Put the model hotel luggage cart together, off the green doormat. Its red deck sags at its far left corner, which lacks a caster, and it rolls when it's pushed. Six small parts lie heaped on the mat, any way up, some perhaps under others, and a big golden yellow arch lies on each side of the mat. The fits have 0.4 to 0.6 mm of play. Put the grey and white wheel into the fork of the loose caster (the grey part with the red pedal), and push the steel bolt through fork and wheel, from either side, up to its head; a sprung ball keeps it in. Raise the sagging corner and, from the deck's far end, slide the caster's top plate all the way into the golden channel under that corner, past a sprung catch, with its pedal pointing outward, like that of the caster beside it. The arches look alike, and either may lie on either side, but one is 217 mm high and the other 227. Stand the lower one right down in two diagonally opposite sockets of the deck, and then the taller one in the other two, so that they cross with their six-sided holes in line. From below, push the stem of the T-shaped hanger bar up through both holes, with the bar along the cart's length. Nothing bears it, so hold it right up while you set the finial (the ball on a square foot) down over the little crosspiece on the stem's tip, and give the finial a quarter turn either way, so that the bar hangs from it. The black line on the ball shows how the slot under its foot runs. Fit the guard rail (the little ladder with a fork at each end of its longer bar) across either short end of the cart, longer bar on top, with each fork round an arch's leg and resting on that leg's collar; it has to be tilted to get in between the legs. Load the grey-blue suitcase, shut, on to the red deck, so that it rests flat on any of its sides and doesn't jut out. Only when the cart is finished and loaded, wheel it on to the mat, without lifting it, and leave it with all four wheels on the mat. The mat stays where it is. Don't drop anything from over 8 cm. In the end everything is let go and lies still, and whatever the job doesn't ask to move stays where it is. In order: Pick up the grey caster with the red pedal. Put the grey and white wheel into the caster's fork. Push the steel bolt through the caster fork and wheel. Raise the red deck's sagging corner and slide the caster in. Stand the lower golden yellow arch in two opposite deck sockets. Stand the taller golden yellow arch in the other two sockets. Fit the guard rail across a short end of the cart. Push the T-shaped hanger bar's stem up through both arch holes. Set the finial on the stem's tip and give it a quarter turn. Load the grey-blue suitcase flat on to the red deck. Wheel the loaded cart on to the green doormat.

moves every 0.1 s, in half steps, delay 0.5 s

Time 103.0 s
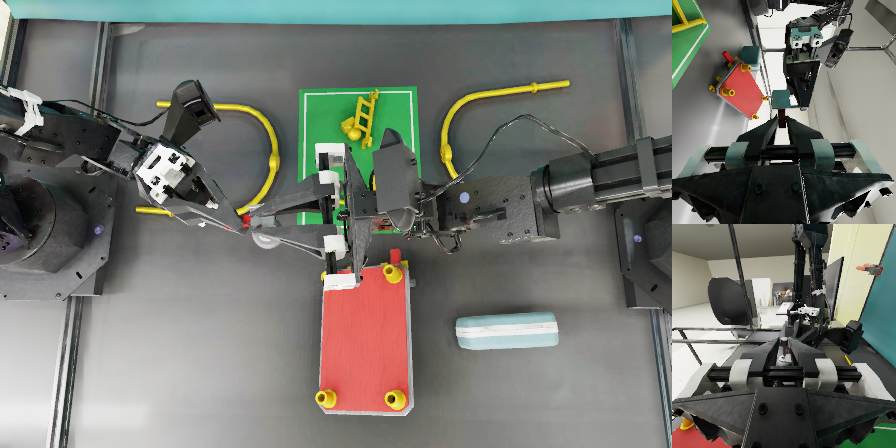C576 R475612279401494487487502599011 L470624280586499450500400502011

R502486505
R502484505
R501486503
R502484501
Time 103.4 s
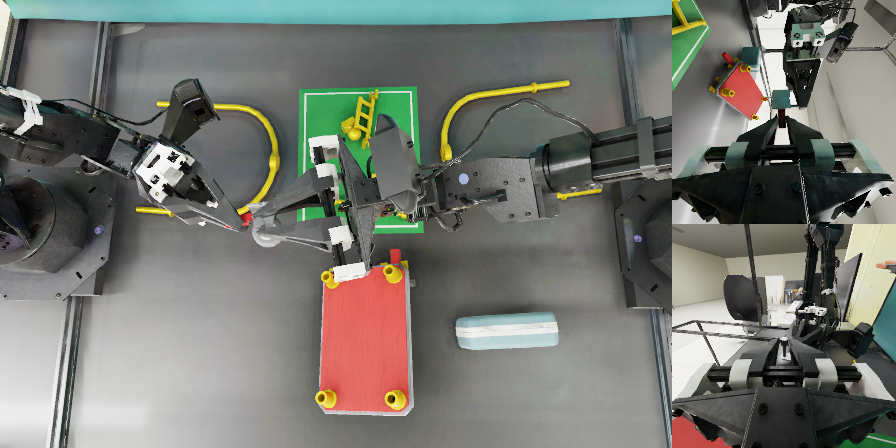C576 R476613279402495480480500598011 L470624280587499450500400501011

R502484501
R501488503
R501494503
hold
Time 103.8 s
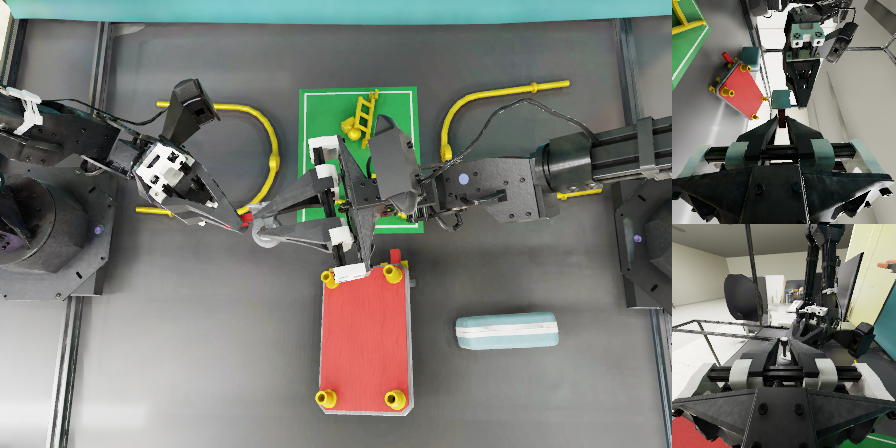C576 R476613279402495479479500598011 L470624280587499450500400501011

hold
hold
hold
hold
